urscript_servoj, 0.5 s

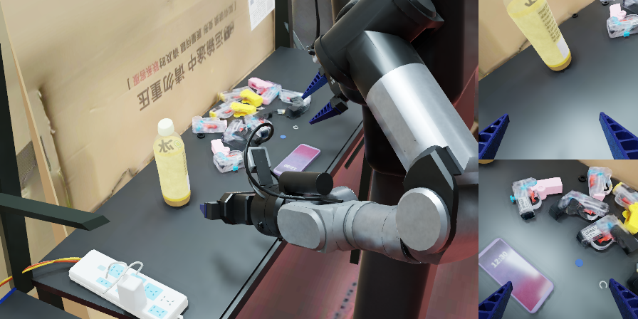R joints 33 -48 14 -143 -24 40 -92, 247 -196 109, 63 37 -69, 57 -82 8, 98. L joints 45 43 -15 -130 11 3 102, 240 211 115, 81 -37 -46, -53 -80 -29, 91. Camera -250 1036 919, 39 -71 -59, -88 -48 0
servoj([0.5699, -0.8424, 0.2404, -2.4906, -0.4116, 0.6932, -1.6076]) # right
rq_move(15) # right
servoj([0.7887, 0.7505, -0.2588, -2.2765, 0.2002, 0.0448, 1.7722]) # left
rq_move(29) # left

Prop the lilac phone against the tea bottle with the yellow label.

servoj([0.2957, -1.0760, 0.3590, -2.4376, -0.6539, 0.7867, -1.7317]) # right
rq_move(26) # right
servoj([0.6722, 0.9882, -0.3231, -2.1648, 0.1313, -0.1587, 1.8247]) # left
rq_move(49) # left
